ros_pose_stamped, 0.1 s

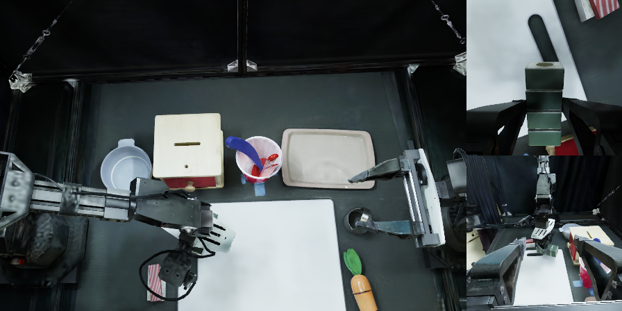R -4 -166 307, -2 100 0, 100 1 -3, 63. L -3 104 67, 0 2 -100, 40 92 2, 36. Camera -143 27 918, 35 0 -94, -3 -100 -2
right_pose: {position: {x: -0.0042, y: -0.1662, z: 0.3071}, orientation: {x: -0.504, y: -0.498, z: -0.488, w: 0.509}}
right_gripper: {position: 0.0628}
left_pose: {position: {x: -0.0033, y: 0.1036, z: 0.0674}, orientation: {x: -0.204, y: -0.979, z: -0.010, w: 0.002}}
left_gripper: {position: 0.0363}

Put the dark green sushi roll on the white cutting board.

right_pose: {position: {x: -0.0042, y: -0.1662, z: 0.3072}, orientation: {x: -0.504, y: -0.498, z: -0.488, w: 0.510}}
left_pose: {position: {x: -0.0114, y: 0.0706, z: 0.0656}, orientation: {x: -0.202, y: -0.979, z: -0.002, w: 0.001}}
left_gripper: {position: 0.0000}
